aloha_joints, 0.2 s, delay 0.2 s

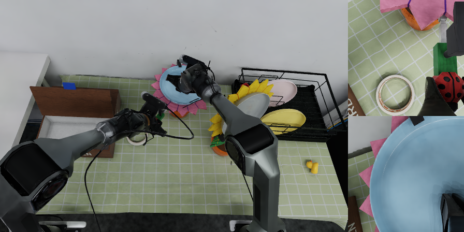R joints 26 127 -107 -12 48 50, 508 -94 188, 45 7 -89, -27 -94 -21, 0. L joints -39 111 -68 6 20 -13, 367 8 163, 42 -29 -86, -57 -82 0, 29. Camera 5 -2 893, 47 -7 -88, -1 -100 8
[-0.684, 1.930, -1.193, 0.111, 0.347, -0.225, 0.30, 0.462, 2.217, -1.860, -0.208, 0.843, 0.874, 0.00]

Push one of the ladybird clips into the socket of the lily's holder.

[-0.684, 1.930, -1.193, 0.111, 0.347, -0.225, 0.16, 0.471, 2.209, -1.764, -0.222, 0.792, 0.903, 0.00]
